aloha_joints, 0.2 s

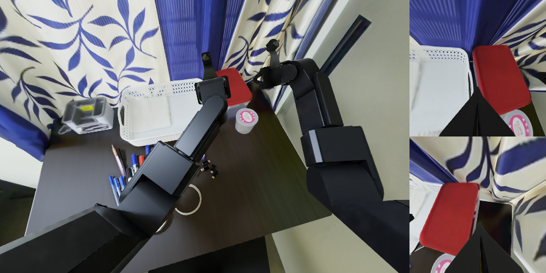R joints -33 11 6 -69 -29 23 62, 710 -164 129, 57 44 -69, 46 -87 -18, 0. L joints 27 9 -32 80 6 43 -58, 655 -3 130, 72 -5 -69, 11 -98 19, 0. Torso joints 63. Base. Camera 220 24 553, 50 0 -86, 0 -100 0
[0.470, 0.166, -0.567, 1.392, 0.104, 0.748, -1.018, 0.00, -0.583, 0.191, 0.104, -1.199, -0.508, 0.406, 1.077, 0.00, 0.063, 0.000, 0.000, 0.000]

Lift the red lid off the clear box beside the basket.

[0.474, 0.165, -0.565, 1.392, 0.104, 0.748, -1.018, 0.00, -0.584, 0.191, 0.105, -1.199, -0.508, 0.406, 1.077, 0.00, 0.063, 0.000, 0.000, 0.000]
